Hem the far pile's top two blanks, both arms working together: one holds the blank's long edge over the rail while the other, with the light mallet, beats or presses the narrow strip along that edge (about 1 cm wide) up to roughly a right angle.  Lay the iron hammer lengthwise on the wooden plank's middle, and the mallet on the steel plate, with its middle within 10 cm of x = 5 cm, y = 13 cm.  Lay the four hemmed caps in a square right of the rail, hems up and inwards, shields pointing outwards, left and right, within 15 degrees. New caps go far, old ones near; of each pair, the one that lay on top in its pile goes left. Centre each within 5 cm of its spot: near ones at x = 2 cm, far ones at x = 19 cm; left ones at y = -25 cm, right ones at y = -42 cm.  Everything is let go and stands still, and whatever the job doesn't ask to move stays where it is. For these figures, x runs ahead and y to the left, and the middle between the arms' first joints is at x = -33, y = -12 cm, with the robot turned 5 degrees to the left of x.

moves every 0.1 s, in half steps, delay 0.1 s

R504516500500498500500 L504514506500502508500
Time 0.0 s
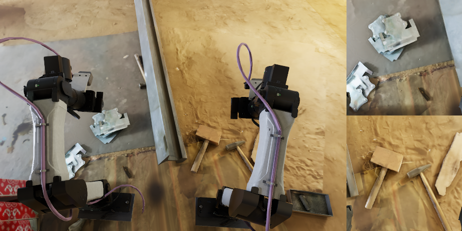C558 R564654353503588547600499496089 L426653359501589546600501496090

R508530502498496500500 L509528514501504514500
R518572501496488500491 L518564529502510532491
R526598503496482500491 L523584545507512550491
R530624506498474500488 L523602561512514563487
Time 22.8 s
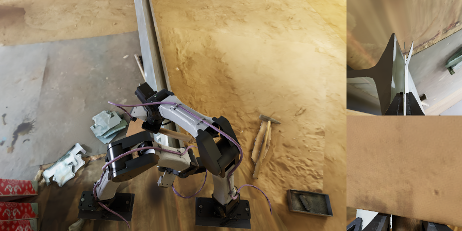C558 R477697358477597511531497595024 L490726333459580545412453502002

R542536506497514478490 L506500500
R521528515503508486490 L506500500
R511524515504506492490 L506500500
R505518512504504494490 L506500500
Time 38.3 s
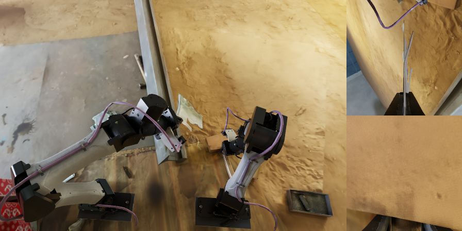C558 R562748353465593510592532521024 L510659347568557546443581484002

R514522501502500494528 L577628520459576406499
R518504499502500494523 L516626471469584418499
R520488491500500494500 L474606433482586427499
R525440487 L436580391493584440499
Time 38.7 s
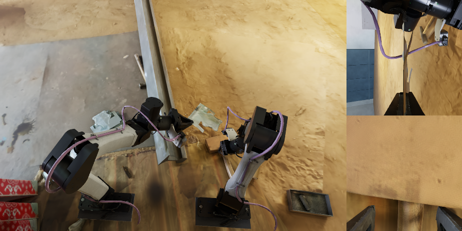C558 R563748354466593512593531521051 L519683356594529518475595480002

R531394486 L417570368497578454499
R524382495503474490500 L423550378496566470499
R510398491503448490500 L436542395493552482499
R489428483499426488490 L458528426488536493499
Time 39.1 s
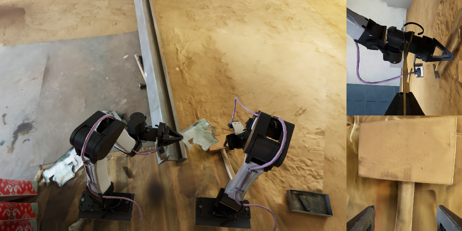C558 R567731357468593517593527527051 L509693344599505489495599491002

R477446477497412486490 L471530448478524503499
R473444481501406484489 L480530463472516508499
R479438489505402482494 L482536473469510512499
R484436493507402480491 L483540479465508514499
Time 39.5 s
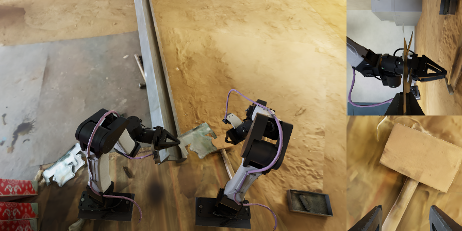C558 R564720359468594508575521562037 L507691339598500478500600500002

R484438493507402480494 L483544481463506514499
R479442489507402480491 L487542485463504514499
R477446487505402480494 L491534488471502512499
R471446486505402480493 L496518494482502507499
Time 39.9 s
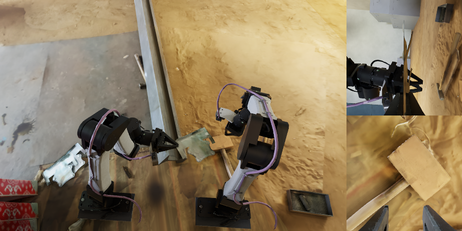C558 R559709362473596502539510591026 L505694337597501476497600491002

R463444488505402482495 L498510498488500505499
R437440485503402484500 L500508500492500504499
R413434483499402488500 L500506500
R393440478497404488500
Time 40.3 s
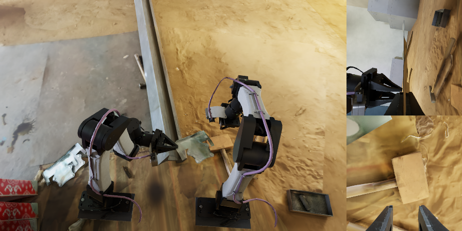C558 R549699363479598496492502600020 L505696336597502475494598484002

R388448472493408490500
R418470470491430488500 L500494502506500498499
R448488473489450489500 L500492502506500498499
R487510479487472487500 L500492502506500498499
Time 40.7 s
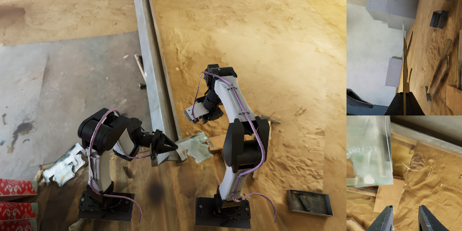C558 R528687362482598492449497586020 L505697336597502475493598482002

R509520487487486487500 L500492502506500498499
R518522493491494488500 L500494502
R516520497493496488500 L500496500
R514520497493496488500
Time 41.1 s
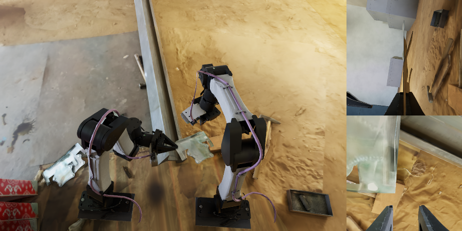C558 R527686361483598488443500582020 L504697336597502475493598483002

R514520497493496488500
R512516497495498490500
R508510500498498494500
R504506498
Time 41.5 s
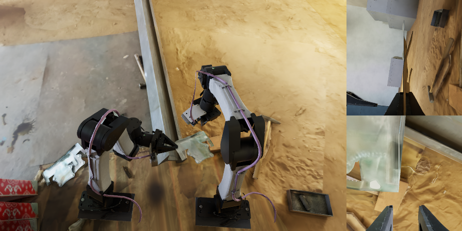C558 R528688361487598486442504581020 L504696336597502475494599484002

R502504498
R500504498
R498504498
R498504498
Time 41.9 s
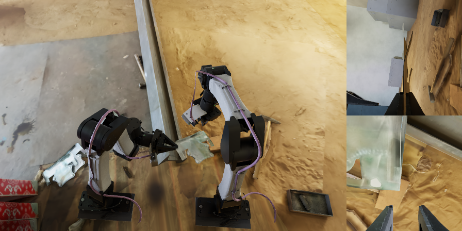C558 R529688361489598486441504581020 L504696336597502475494599485002

R498504498
hold
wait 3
R498506498
R496512494502504500500
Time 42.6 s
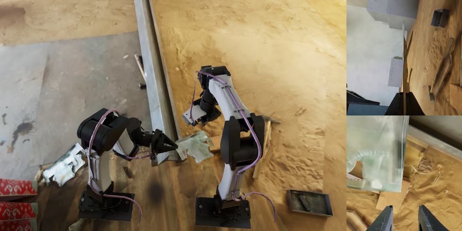C558 R529689360489598485441505581020 L504696336597502475494599485002

R493528488504508498500
R489536487510512497500
R490530493514512497500
R492518504518510499500
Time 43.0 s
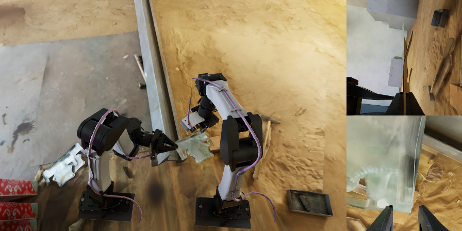C558 R528697355490598480442511581020 L504696336597502475494599485002

R493510516518508499500
R495512516516506499500
R495512516514506499500
R495514516514504501500
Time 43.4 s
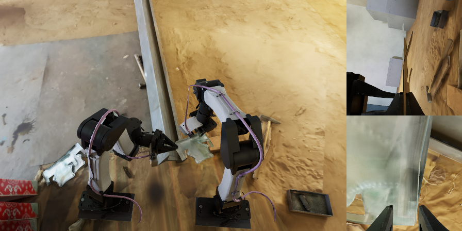C558 R527701354491598482444510582020 L504697336597502475493598481002

R495510516514504501500 L502494502508500498499
R495506518514504501500 L502492504512500495499
R497502518512504501500 L502490504514500495499
R497500518512504501500 L502488504514500495499
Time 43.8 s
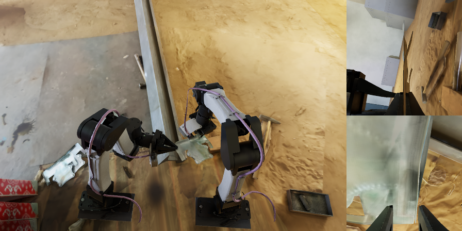C558 R527703353491598484445508583020 L504698336597503475491597478002

R497500516510504501500 L502488502514500495499
R497500516510504501500 L502488502514500495499
R497500514508504502479 L502488502512500495499
R497500512508502500479 L502488500510502495499
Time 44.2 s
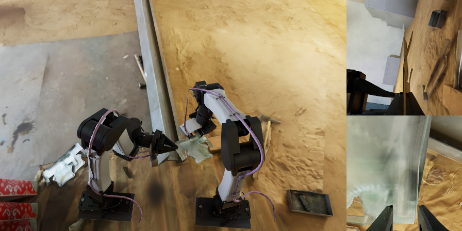C558 R526703355490599486445506583013 L504698336597503476492598479002

R502500504502502498494 L500490502508500496499
R504500498 L500490502508500496499
R504500498 L500490502508500496499
R504500498 L500490502508500496499
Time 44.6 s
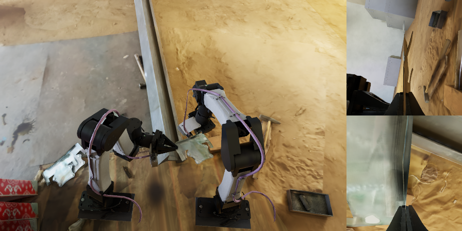C558 R525703356488599489446503584000 L504698336597503475492598480002

R504500498 L500490502508500496499
R504500498 L500490502508500496499
R504496500 L500490502508500496499
R504494500 L500490502510500495499
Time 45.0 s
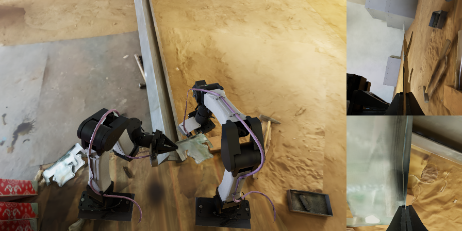C558 R525703356489599489446503584000 L504698336597503475492598480002

R506490500 L500492502510500495499
R506486502 L500492502510500495499
R506486500 L500492502510500495499
R506488500 L500492502508500496499
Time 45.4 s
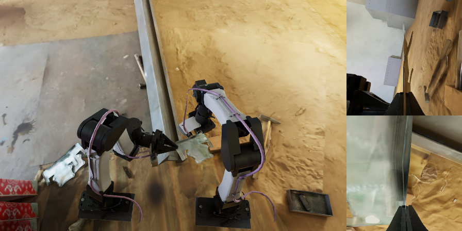C558 R526702356489599489446503584000 L505697336597503475492598480002

R504492498 L500494500508500498499
R504492498 L500494500508500498499
R504492498 L500496500508500498499
R504492498 L500496500506500498499
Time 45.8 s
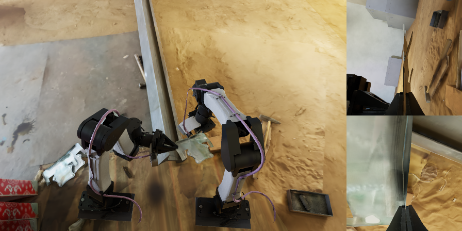C558 R526702356489599489446504584000 L505697336597503475493598481002

R504494498 L500496500
R504496498
R504498498
hold
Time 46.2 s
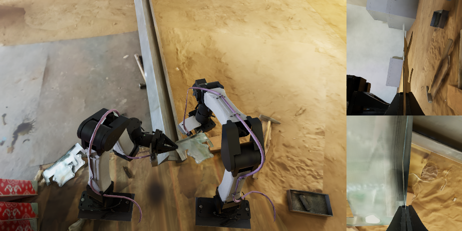C558 R526701356489599489446504584000 L505697336597502475493598483002

hold
hold
R500500500500498500521
R500500500500498500521
R498500502502500502515
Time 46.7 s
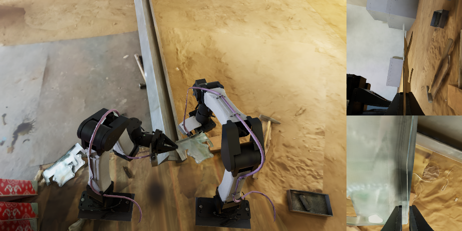C558 R526701355491599487446506584012 L504697337597502476493598483002

R495500510
R495500510504500504500
R495500510
R494502508
R494506508
R494512506
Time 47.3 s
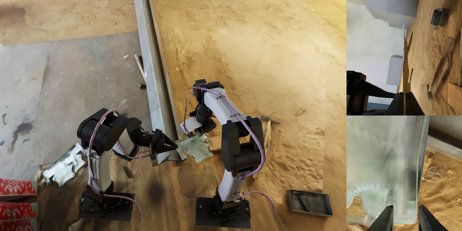C558 R527701355491599487445506584020 L504697337597502476493598483002

R492516502
R494518500 L500498496
R494518500 L500496496
R496514500 L498496496506502498499
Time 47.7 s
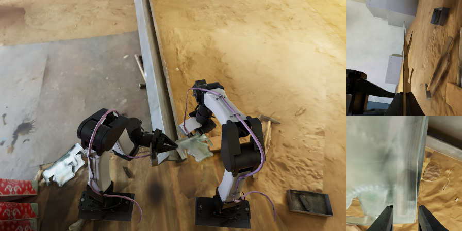C558 R526702355491599488445505584020 L504697337597503477493598481002

R496512500 L498494498506502498499
R496510500 L500494496508502498499
R496510500 L500494496508502498499
R496510500500502502479 L500494496508502498499
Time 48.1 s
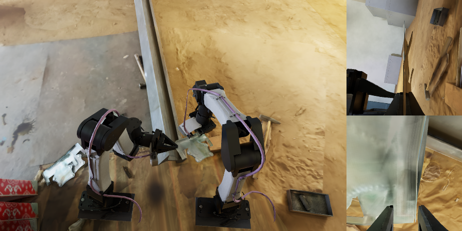C558 R526702355491599488445505584020 L504697337597503477493598480002

R496508500500502502479 L498494498508502498499
R500506494498500498493 L500492500508500498499
R503506490 L500492502508500498499
R505504490 L500492500506500498499
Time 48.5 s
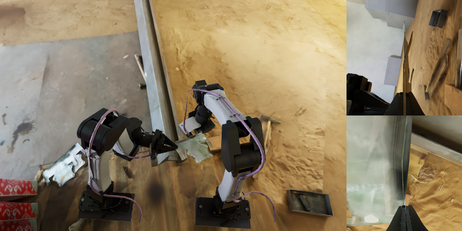C558 R525703357488599491446502584000 L504698337597503476492598481002

R503504490 L500492502506500498499
R503504490494500496500 L500492500
R503506490494500496500 L500492502
R503504490494500496500 L500492502
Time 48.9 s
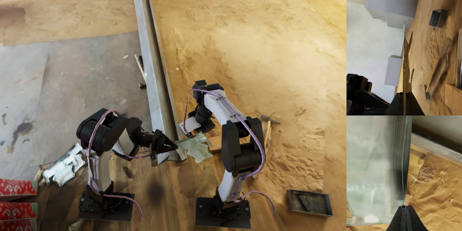C558 R525703357488599491446501584000 L504697337597503476492598481002

R505502490494500496500 L500494500
R506502492494500496500 L502494500
R506502492494500496500 L500496500
R506502492494500496500 L500496502
R506502492494500496500 L500494502
R506502492494500496500 L500494500
R506502492494500496500 L500496500
R506502492494500496500 L500496500
R506502492494500496500 L500496500
R506504492494500496500 L502496500
R506504492494500496500 L500496500
R506502492496500496500 L500496502
R506502492494502496500 L500496502
R506504492494502496500 L500496500
R506500492496500496500 L502496500
R506496492494500496500 L500496500
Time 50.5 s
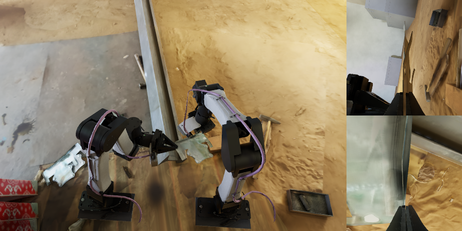C558 R525703357488599491446501584000 L504697337597503476492598482002

R508488494494500496514 L500496500
R510478495494500496510 L500496502
R510478493494500496523 L500496500
R506480498496500498515
R508486492494500496509 L502506502492498502499
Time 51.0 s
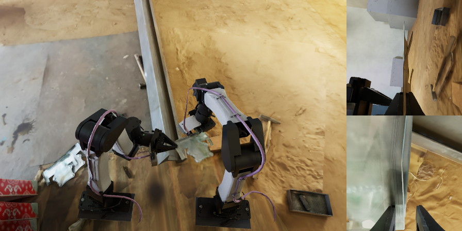C558 R525701357488599491446501584020 L504695337597502475495599488002

R509490487492500496500 L502508504490496503499
R509492487492500496500 L502510504488496503499
R509494487492500496500 L502510504488496503499
R509494487494500496500 L502510504492496502499
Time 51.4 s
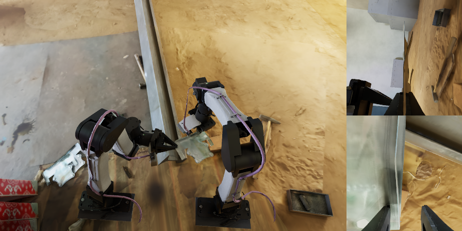C558 R525700358488599492446501584025 L504695336597502475495599487002

R509494487494500496500 L500510504492496502499
R507494490494500496500 L500510504492496504499
R505494490494500496500 L500510506492496504499
R506496492 L500512504492496504499
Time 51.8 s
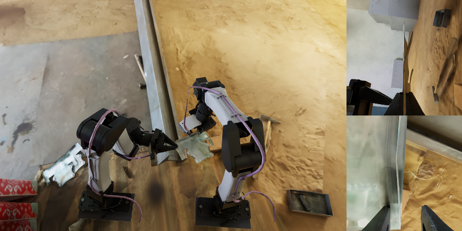C558 R526700357489599491446502584025 L504695336597501474496599488002

R504500492 L500512504490496505499
R502500492 L500514504490496505499
R500500494 L500512504490496505499
R498500496 L500512504490498505499
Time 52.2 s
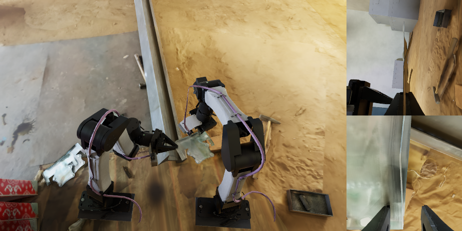C558 R527699356491599489446504584025 L504695336597501474496599489002

L500512502490498505499
L500512502490498505499
R498500500500500502474 L500512502490498505499
R498500500500500502474 L500510500490500505499
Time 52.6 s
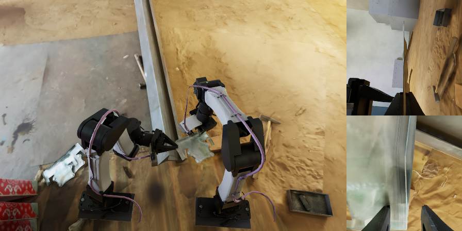C558 R527699356491599488446505584017 L505695336597501475496599489002

R496500502502500502491 L498510498490500505499
L496510500490500505499
L496510500490500505499
L496508498490500505499
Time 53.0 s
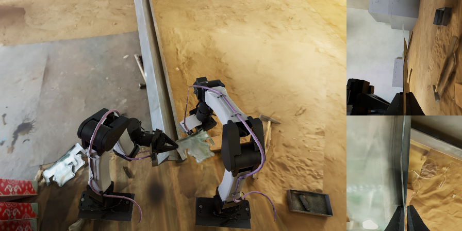C558 R527699357490599489446504584001 L505695336597501475496599489002

R502500496 L496506498490500505499
R502498496 L498506498490502505499
R502498496 L498506498490502503499
R500498496 L498506498492502502499
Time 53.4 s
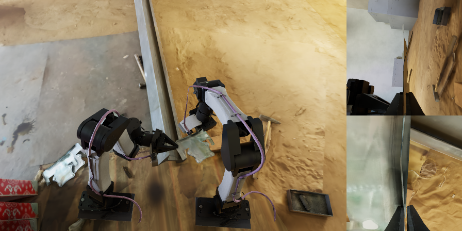C558 R526699357490599489447504584001 L505695337597502475496599489002

R500498494 L498506498492500502499
R502498496 L498506498492500502499
R502498496 L498504498492500502499
R502498498 L498504498494500502499
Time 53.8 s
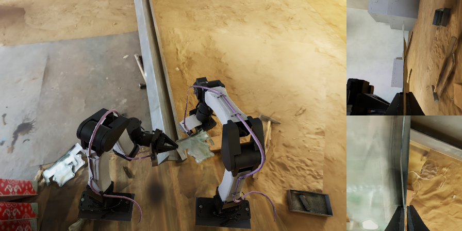C558 R526700357490599489447504585001 L505695336597502475495599488002

R502496498 L498504498
R502496498 L500506500
R502496498 L500504500
R502496498 L500504500
R504496500 L500504500
R502496498 L500504500
R502496498 L500504500
L500504500496500502525
